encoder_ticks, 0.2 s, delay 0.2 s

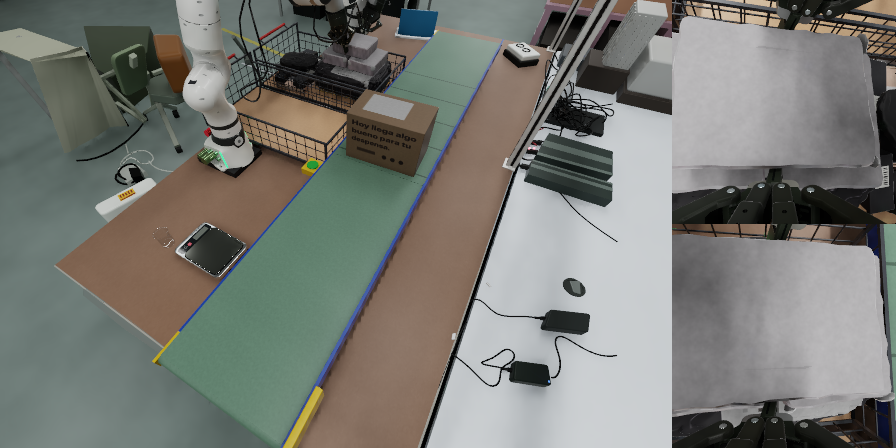R joints 27 13 49 -117 -23 134 -1, 173 93 258, 20 20 -96, 98 3 21, 0. L joints 100 60 -141 -175 17 136 23, 174 241 258, -20 -40 -90, -97 -4 23, 0. Camera 879 -1129 872, -32 51 -80, 85 52 -1
2358,2193,2607,717,1788,3577,2042,0,3184,2728,446,53,2244,3599,2312,0

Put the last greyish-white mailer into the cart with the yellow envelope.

2317,2119,2630,683,1877,3591,1972,0,3138,2871,506,74,2354,3473,2222,0
